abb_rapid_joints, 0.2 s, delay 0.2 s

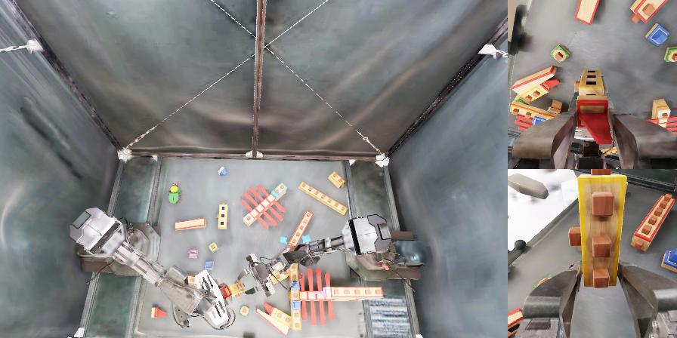R joints 7 21 33 -37 -40 23, -143 46 90, -48 81 -35, 86 50 -1, 31. L joints -32 5 4 18 73 113, -164 83 198, 17 -29 -94, 86 51 0, 30. Camera -220 17 1235, 43 -1 -90, 2 -100 2
T_ROB_R: MoveAbsJ [6.9,21.4,32.6,-37.4,-39.7,23.1], vmax, fine, tool0;
T_ROB_R: g_MoveTo 30.7;
T_ROB_L: MoveAbsJ [-31.7,4.5,4.4,18.3,72.8,112.6], vmax, fine, tool0;
T_ROB_L: g_MoveTo 30.1;

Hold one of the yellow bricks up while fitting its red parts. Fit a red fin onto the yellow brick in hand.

T_ROB_R: g_MoveTo 0.0;
T_ROB_L: MoveAbsJ [-31.9,5.1,4.6,18.8,72.0,111.9], vmax, fine, tool0;
T_ROB_L: g_MoveTo 0.0;
